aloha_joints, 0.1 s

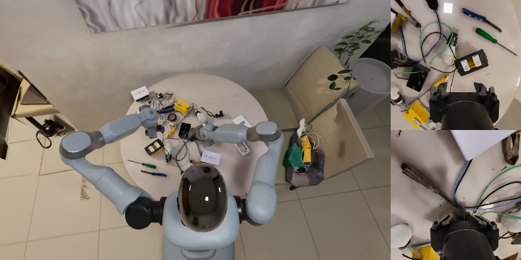R joints 18 71 -90 84 -67 25 -19, 532 49 21, 27 38 -88, -67 74 11, 13. L joints 129 39 -76 -104 9 -21 58, 490 250 170, 17 0 -99, -25 97 -4, 70. Camera -115 18 1378, 46 0 -89, -1 -100 0
[2.258, 0.684, -1.327, -1.811, 0.162, -0.373, 1.006, 0.69, 0.311, 1.245, -1.570, 1.471, -1.166, 0.445, -0.323, 0.13]

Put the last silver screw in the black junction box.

[2.258, 0.684, -1.327, -1.811, 0.162, -0.373, 1.006, 0.69, 0.301, 1.255, -1.573, 1.454, -1.171, 0.442, -0.318, 0.13]
